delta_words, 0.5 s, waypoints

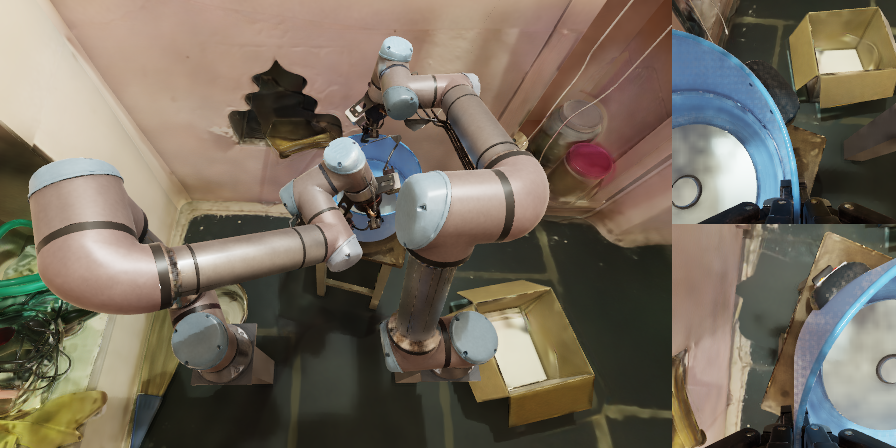R 101 851 746, -17 98 -2, 10 0 -100, 7. L 127 849 461, 34 94 4, 10 1 -100, 6. Camera 1049, 1 89 46, 100 -1 0

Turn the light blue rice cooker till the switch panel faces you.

R right 40 up 13 near 2 cw 16 close 6 L left 41 up 12 away 2 cw 16 close 6
